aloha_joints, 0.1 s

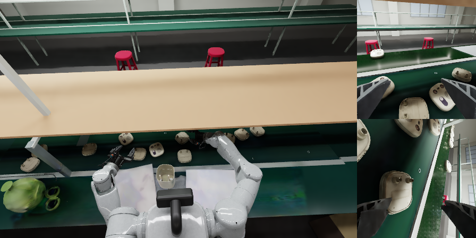R joints -29 -49 17 -63 -14 -30 20, 624 -119 113, 51 70 -50, 45 28 85, 78. L joints 96 -76 -121 -126 -5 49 -45, 458 301 240, 92 -28 -29, -29 -96 2, 79. Camera -105 -14 1142, 66 -2 -75, -5 -100 -2
[1.668, -1.324, -2.105, -2.206, -0.088, 0.857, -0.791, 1.00, -0.511, -0.849, 0.298, -1.108, -0.236, -0.526, 0.342, 0.99]

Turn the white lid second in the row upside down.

[1.668, -1.324, -2.105, -2.206, -0.088, 0.857, -0.791, 1.00, -0.510, -0.849, 0.301, -1.109, -0.231, -0.528, 0.347, 1.00]
